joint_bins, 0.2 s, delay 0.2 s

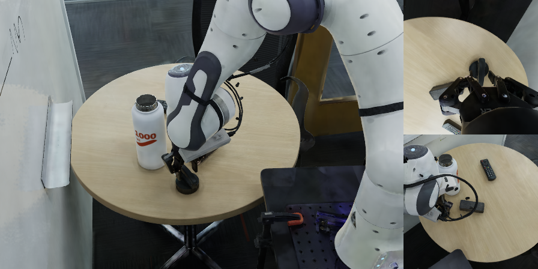R joints -35 33 -4 -131 4 165 17, 320 396 56, 0 0 -100, -51 86 0, 50. Camera -588 398 1010, 74 -4 -67, -6 -100 -1

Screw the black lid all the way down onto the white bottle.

128 128 128 128 128 128 128 146
